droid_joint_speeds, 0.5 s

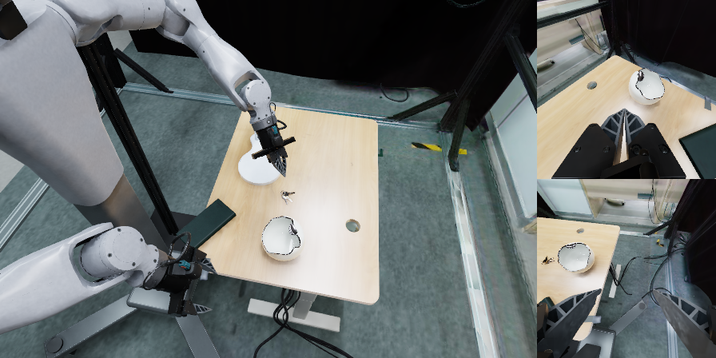R joints -93 -29 54 -125 81 30 -47, 364 -195 228, 59 9 -80, 15 -99 -1, 78. L joints 48 -30 -14 -85 -50 13 -18, 465 204 181, 48 -50 -72, -75 -66 -5, 0. Camera 535 -394 953, -11 59 -80, 98 20 0

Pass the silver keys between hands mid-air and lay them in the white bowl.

[0.00, 0.00, 0.00, 0.00, 0.00, 0.00, 0.00, 0.00, -0.13, -0.30, 0.20, 0.30, -0.53, 0.34, 0.46, 1.00]
